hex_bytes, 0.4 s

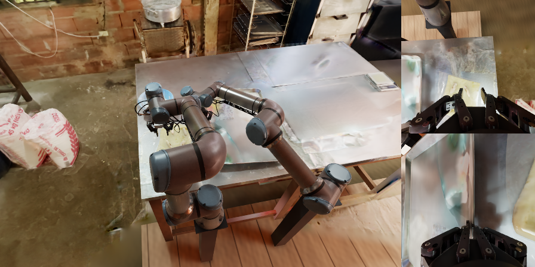R 49 1127 1045, 43 90 4, -90 43 -10, 6. L -209 954 804, 0 100 0, -99 0 -12, 50. Camera 1167, 0 76 64, 100 0 0

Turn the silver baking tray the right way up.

8028288428197FC804FEA8008008008008008006F0
